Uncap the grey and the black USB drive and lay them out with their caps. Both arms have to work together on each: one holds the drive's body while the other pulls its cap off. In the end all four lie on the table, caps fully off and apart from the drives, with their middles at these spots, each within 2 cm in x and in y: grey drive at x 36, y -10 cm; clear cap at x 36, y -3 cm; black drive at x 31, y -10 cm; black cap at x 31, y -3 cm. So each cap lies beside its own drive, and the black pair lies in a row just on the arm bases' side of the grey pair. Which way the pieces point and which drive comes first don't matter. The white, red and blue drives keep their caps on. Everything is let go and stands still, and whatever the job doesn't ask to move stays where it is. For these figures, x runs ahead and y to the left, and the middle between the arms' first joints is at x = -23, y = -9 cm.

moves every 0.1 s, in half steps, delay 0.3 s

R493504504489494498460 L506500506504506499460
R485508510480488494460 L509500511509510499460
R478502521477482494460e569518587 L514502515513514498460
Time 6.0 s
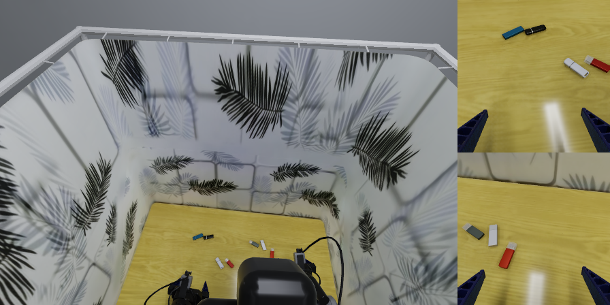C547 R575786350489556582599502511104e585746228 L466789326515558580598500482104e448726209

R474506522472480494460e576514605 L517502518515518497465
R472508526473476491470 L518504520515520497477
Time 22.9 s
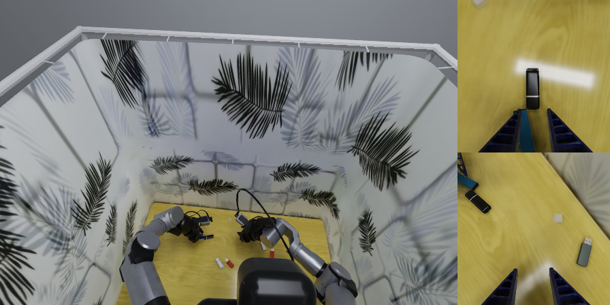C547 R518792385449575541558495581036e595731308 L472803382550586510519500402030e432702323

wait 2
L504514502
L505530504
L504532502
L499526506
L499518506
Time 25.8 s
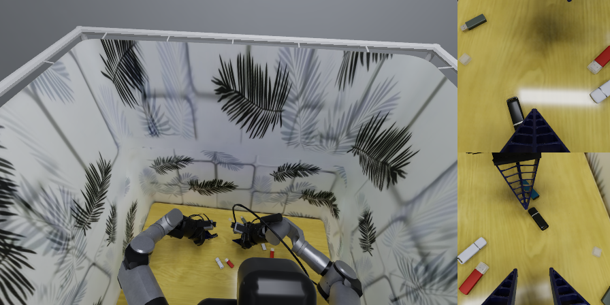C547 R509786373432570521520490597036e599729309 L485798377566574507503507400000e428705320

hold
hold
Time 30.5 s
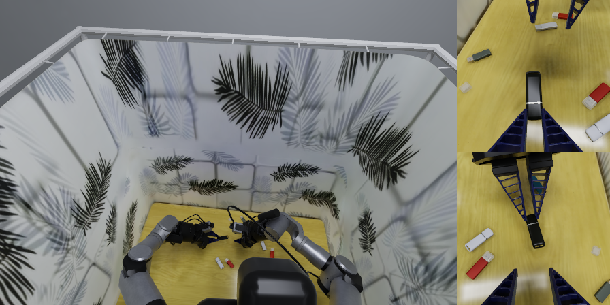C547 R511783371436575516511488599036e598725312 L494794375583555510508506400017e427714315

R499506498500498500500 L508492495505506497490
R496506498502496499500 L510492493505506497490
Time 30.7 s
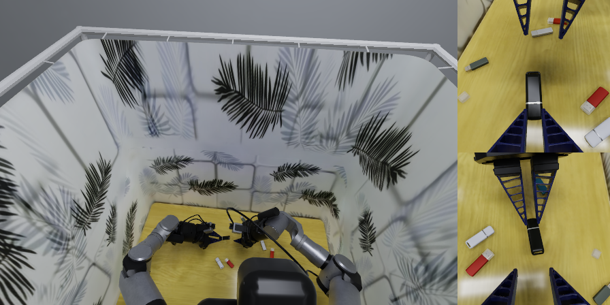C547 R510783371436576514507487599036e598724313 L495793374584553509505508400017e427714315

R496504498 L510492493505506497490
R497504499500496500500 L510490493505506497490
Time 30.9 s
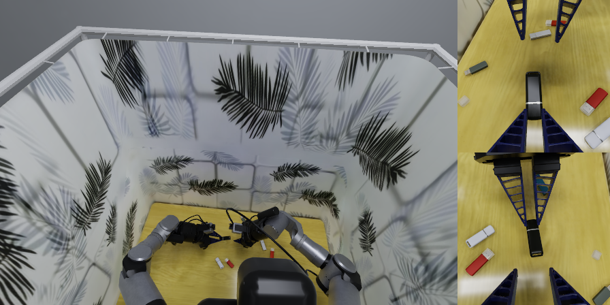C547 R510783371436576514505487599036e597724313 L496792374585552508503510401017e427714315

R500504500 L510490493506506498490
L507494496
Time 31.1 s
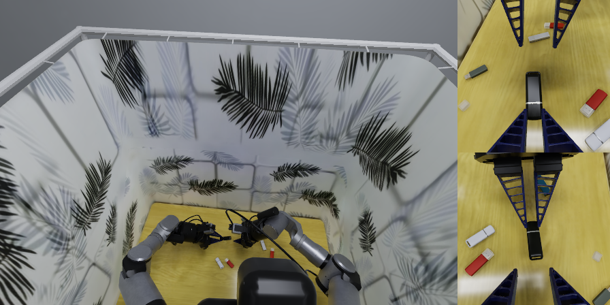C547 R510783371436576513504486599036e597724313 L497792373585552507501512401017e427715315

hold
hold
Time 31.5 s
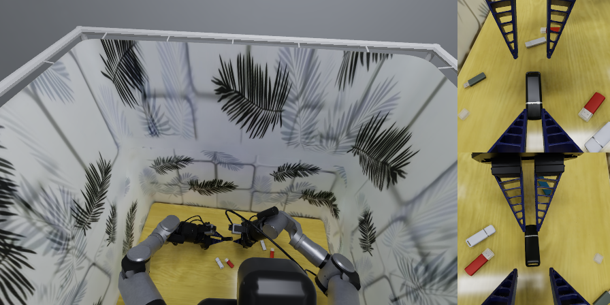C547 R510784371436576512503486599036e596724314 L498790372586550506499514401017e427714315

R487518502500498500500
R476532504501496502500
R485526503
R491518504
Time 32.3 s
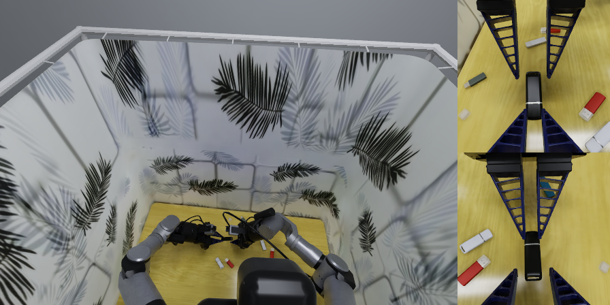C547 R505789372435575512501486599036e592726314 L498790372586550506498515401017e427714315

R501500502500500500484
R501500502500500500484
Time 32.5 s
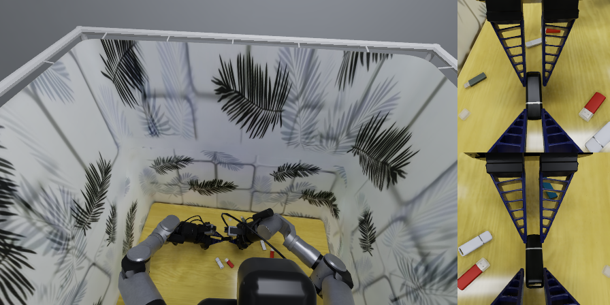C547 R505790372435575511500486599020e591726314 L498790372586550506498515401017e427714315

R500500500500500500484
L492502498
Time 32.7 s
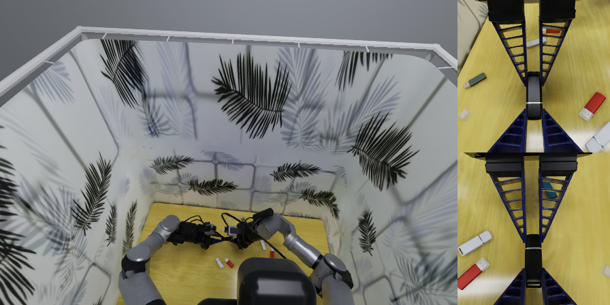C547 R505790372435575511500486599018e591726314 L498790372586550506498515401017e427714315

L483504499
Re504488507 L484504501
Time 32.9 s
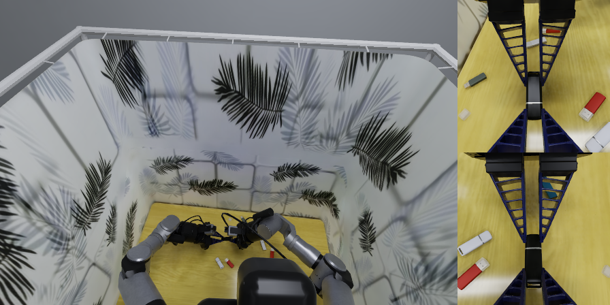C547 R505790372435575511500486599018e591726314 L498790372586550506498515401017e427714315

R504500502e505486508 L482506502
R507502503 L479508502
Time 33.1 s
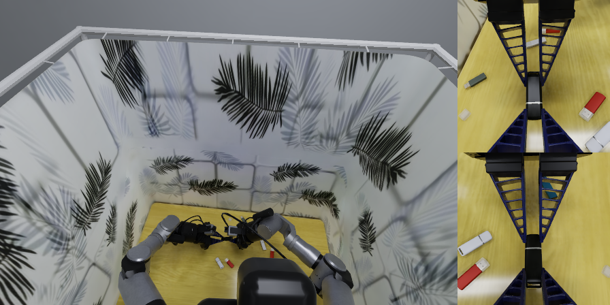C547 R504790372435575511500486599018e591726314 L498790372586550506498515401017e427714315

R506502501 L475508502
R506504501 L472510501
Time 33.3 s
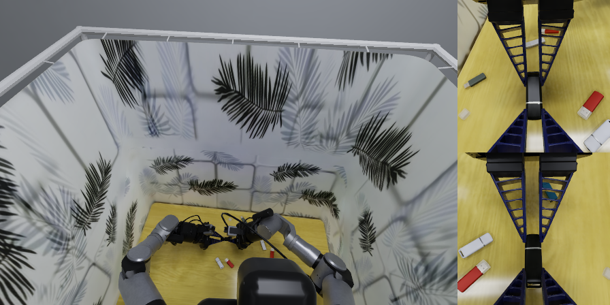C547 R504790372435575511500486599018e591726315 L497790372587550505498515401017e427715315

R507504503 L469512504
R509504503 L467514505
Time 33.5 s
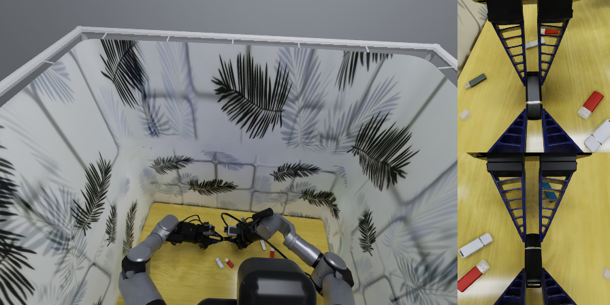C547 R504790372435575511500486599018e591725315 L497790372587549505497515401017e427715315

R512506504 L470514505
R512506504 L473514506499496506490
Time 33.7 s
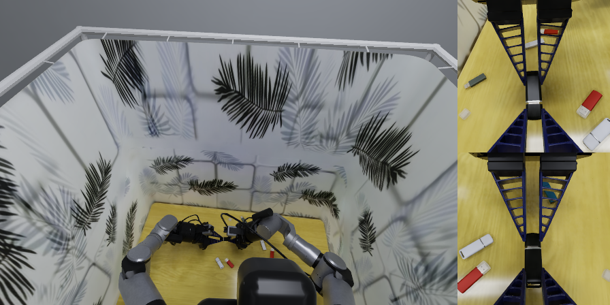C547 R503789372434575511500486599018e591725315 L496790372587549505497515401017e427715315

R512506504e506488506 L474514505499496506490
R512506504 L476512506499496506490
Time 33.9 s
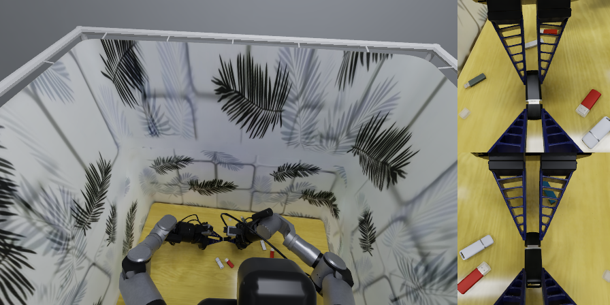C547 R503789371434575510500486599018e591725315 L496790372588548504497515401017e427715315

R512504504 L477512505499496506490
R511504502 L477512505
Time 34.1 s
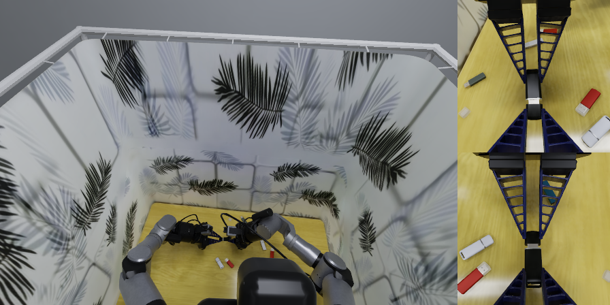C547 R503789371434574511500486599018e591725315 L495790372588548504497515401017e427715315

R509504503 L479512504
R507504503 L481510503
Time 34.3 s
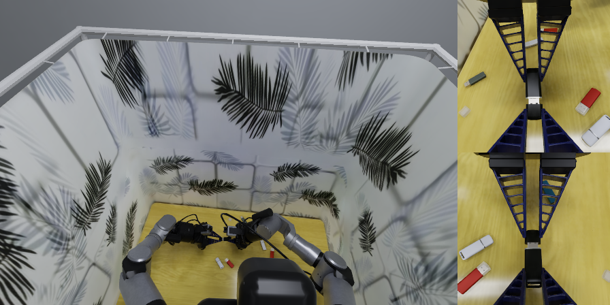C547 R503789372434575511500486599018e591724315 L495790372587548505497514401017e427715315

R493498497 L503498498
R493498497 L506498498
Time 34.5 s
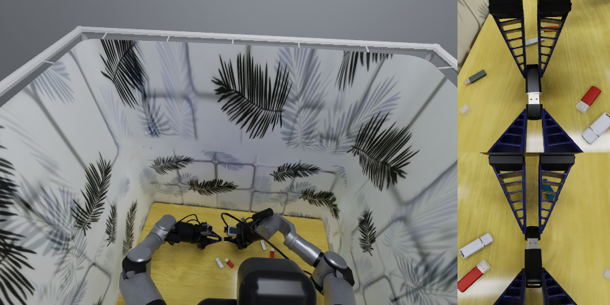C547 R505790372435575511500486599018e592724315 L493791372587550505498515401017e427715315

R496498498 L504498499
hold
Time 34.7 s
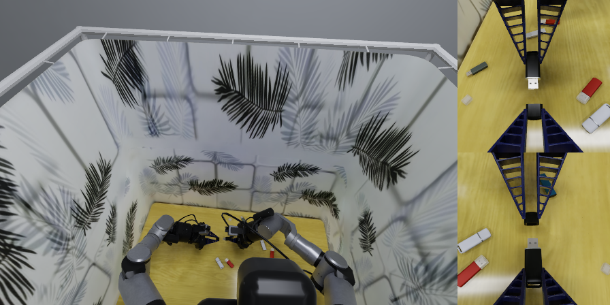C547 R505790372436576511500486599018e592724315 L492792373586551506498514401017e427715314

hold
hold
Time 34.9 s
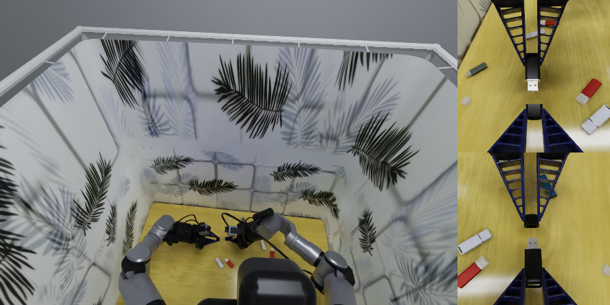C547 R505790372435575511500486599018e592724316 L492792372586551506498514401018e427715314

hold
R518506512496506498490 L502506513502496499490
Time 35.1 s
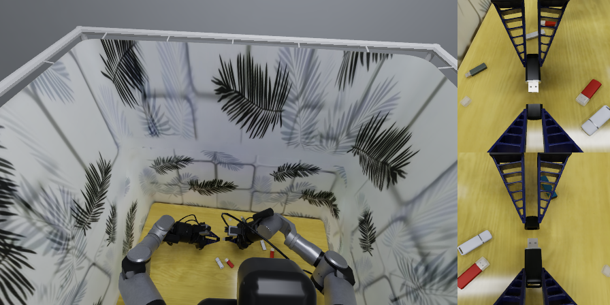C547 R505790372435575511500486599018e592724316 L492792372586551506498514401018e427715314

R536510522493514497490 L502512525503492501490
R550518536493524500490 L512518540503482501490
R553526544492528503490 L520522549501474502490
R536522529494520502490 L519514528498484501490
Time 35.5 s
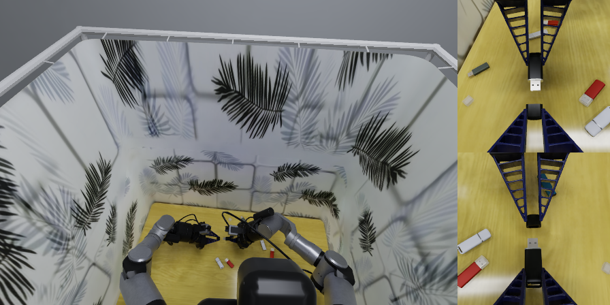C547 R508791374436576512504488599018e593724316 L493793375586550508501515401018e428716315

R533520529497522502490 L522514526497482499490
R537524538498530504490 L526520540494472499490
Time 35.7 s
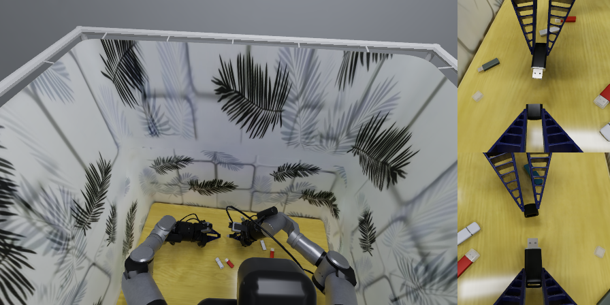C547 R512793377437576515512490599018e593724315 L494794379585551515508516402018e429717315

R545534540496534505490 L534524537492468498490
R537532535497534507490 L530524535493468500490
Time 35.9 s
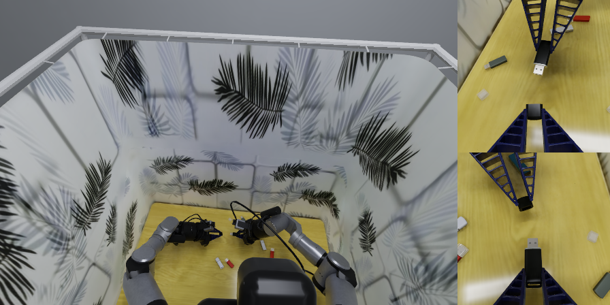C547 R515795381437575520521492597018e594725314 L496796384583552522517515403018e431719315

R530530531497534507490 L528526527493468500490
R524530525499532506490 L527526523492468498490
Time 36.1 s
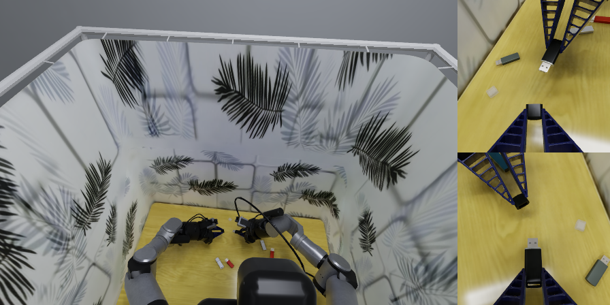C547 R519797384439575525530493595018e594726313 L498798387581552528526512404018e431719315

R520528523500532507490 L524526518489468498490
R517528518500532507490 L520524516489470498490
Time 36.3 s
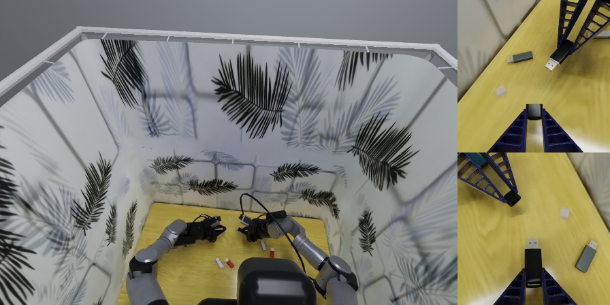C547 R522800388440574532542495590018e595727312 L501800391577552537538510408018e432720315

R510518508498518504490 L513514506494484499490
R503516505501516504490 L513510506496484501490
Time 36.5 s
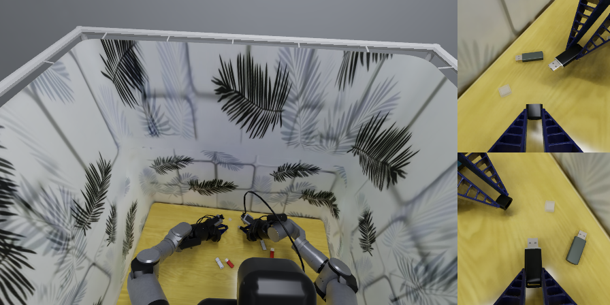C547 R525803391443572539553496585018e595729310 L503803394572553545549507413018e434722315

R507516510501522504490 L509514511494478499490
R504518502499518506490 L517512503494484499490
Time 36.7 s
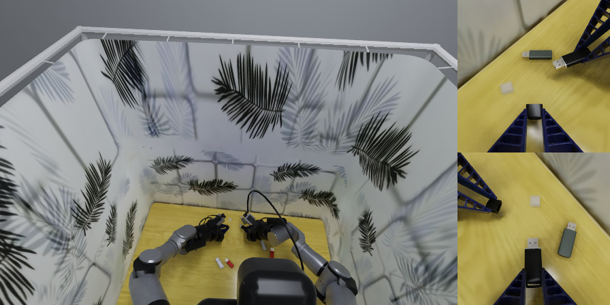C547 R526805393446571544561498579018e595731309 L504805395568555549557503418018e435722315

R501512504499508503490 L508512502497490499490
R501514502500504500490 L507510503
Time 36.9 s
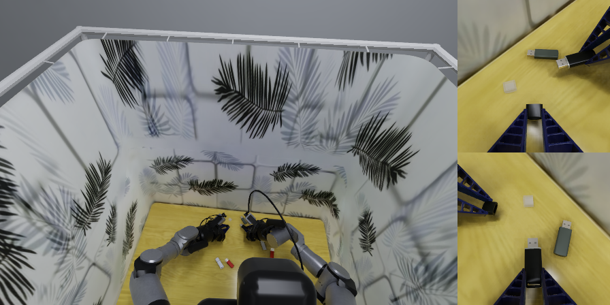C547 R527807394448570548567498575018e594732308 L505806397564556553563502422018e435723315

R502512503 L506512501500498500490
R501512502501504502490 L501514502498496501490
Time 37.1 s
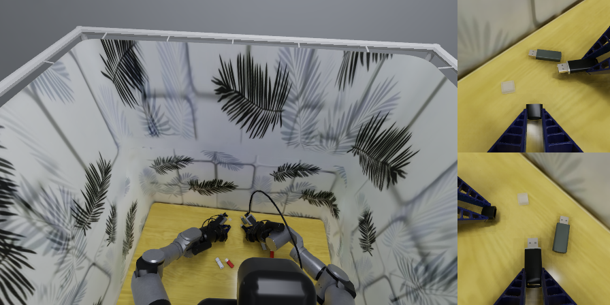C547 R527808394449570550570500571018e594734307 L506808397561556555567500426018e437724315

R501514502 L502514503
R501516502498504501490 L502512503498496501490
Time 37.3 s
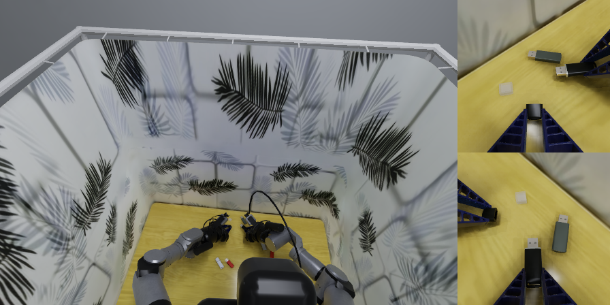C547 R527809395450570551571500570018e593734307 L507808397561556556568500426018e438724315

R503510501 L501506502
R501502502500502500514 L500502500500500500514
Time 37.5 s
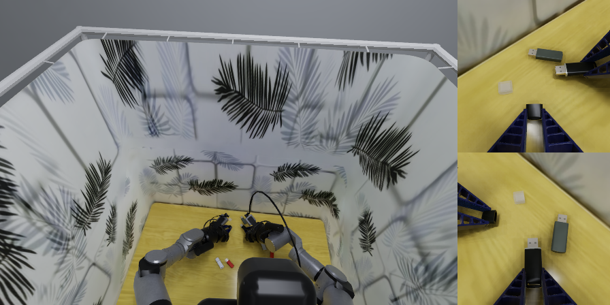C547 R527810395450569552572500569018e592734306 L507810397560557556568500427018e439725315

R501498502500500500514 L501500502502500499514
R500500500500500500512 L500500500500500500511
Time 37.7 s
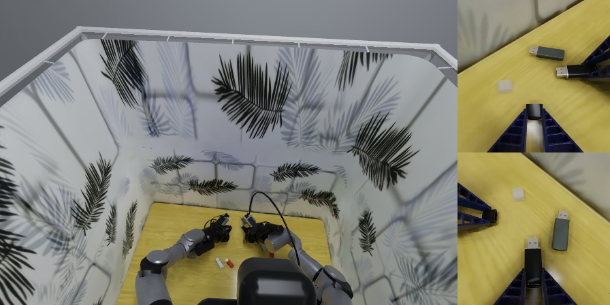C547 R527812395450569552573500569018e591735306 L507811398559557557569499428018e440726315

hold
hold
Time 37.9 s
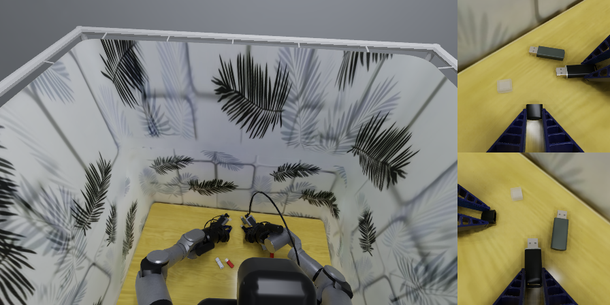C547 R527812395451569552573500568024e591735306 L508811398559557557569499428024e440726315

hold
hold
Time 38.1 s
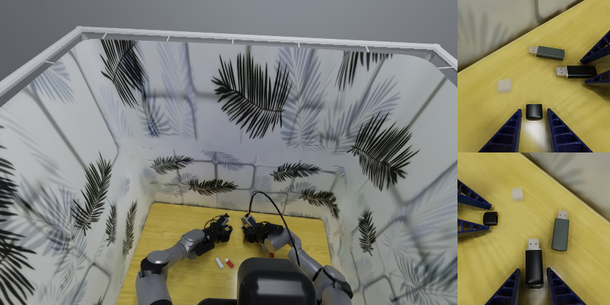C547 R527812395451569552573500568031e591735306 L508811398559557557569499428030e440726315

hold
hold
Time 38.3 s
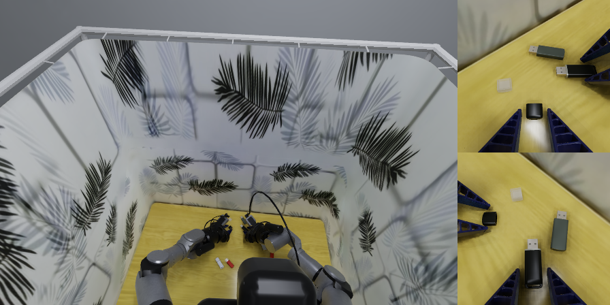C547 R527812395451569553573500568031e591735306 L508811398559557557569499428030e440726315

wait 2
R501482497499500498500 L499482498
R501464494497500495500 L498464497
R506442484492500491500 L496444483
R509430473487498487500 L495434467
R506426472487498487500 L495434463
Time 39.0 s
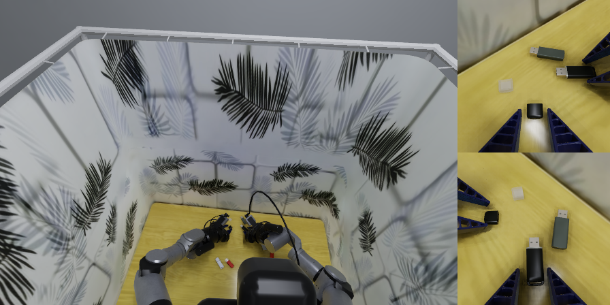C547 R527810394452571552573500568031e592734306 L507809398559557557570499428030e438724316

R504432473490498488500 L499440462
R502462484496498493500 L501468476
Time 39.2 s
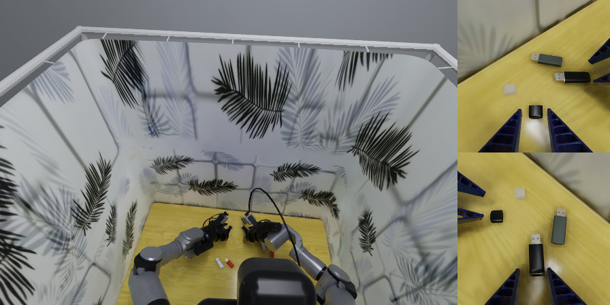C547 R529805391455575548574501568031e595733307 L506803396559557557570500429030e433718316

R499486498 L503490491
hold
